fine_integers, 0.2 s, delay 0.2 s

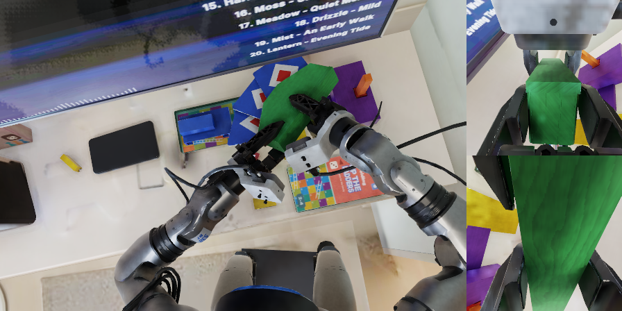R 373 -31 146, 57 61 -55, 39 40 83, 35. L 322 -7 155, 69 -72 3, -40 -41 -82, 39. Camera 156 -6 850, 18 12 -98, 3 -99 -12
37277,-3140,14562,9319,23266,12523,3517,32195,-735,15519,-13451,16382,-21675,3929

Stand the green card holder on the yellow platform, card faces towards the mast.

37223,-3086,14654,9258,23235,12616,0,32353,-817,15613,-13341,16400,-21571,0
